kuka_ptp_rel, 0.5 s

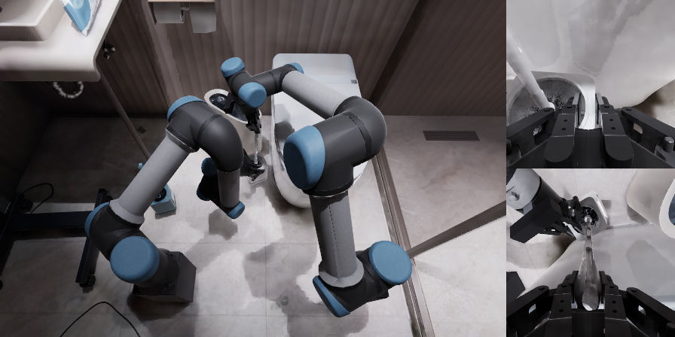R joints -154 -55 77 -99 -103 -54, 546 13 413, -11 -30 -95, 99 -14 -7, 24. L joints -221 -24 119 -234 -109 13, 484 -2 179, 32 -71 -62, -90 -44 4, 16. Camera -160 20 1291, 50 1 -86, 1 -100 0

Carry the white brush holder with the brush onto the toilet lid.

R: PTP_REL {A1 2.62, A2 -6.40, A3 -6.10, A4 6.02, A5 -1.16, A6 -18.70}
R: GRIP(0.2)
L: PTP_REL {A1 6.63, A2 -20.92, A3 5.42, A4 23.49, A5 -12.15, A6 15.63}
L: GRIP(0.0)
